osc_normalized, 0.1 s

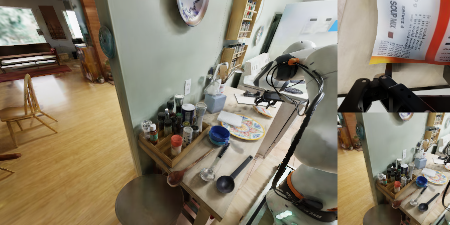R 375 -667 10, 10 -15 -98, 83 56 0, 72. Camera 108 482 568, 66 -49 -57, -59 -81 0

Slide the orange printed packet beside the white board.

[-0.008, 0.040, 0.001, 0.000, 0.000, 0.000, -0.64]
